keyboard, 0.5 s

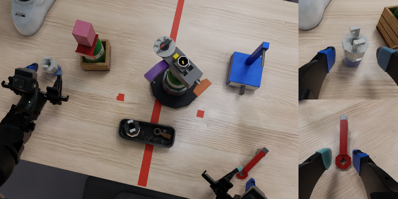R 235 780 -37, 58 51 63, 73 1 -69, 32. L -265 772 232, 20 43 88, 97 0 -23, 56. Camera 821, 0 98 19, 100 0 0

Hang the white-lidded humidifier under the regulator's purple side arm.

L> d2 f3 w11 x56
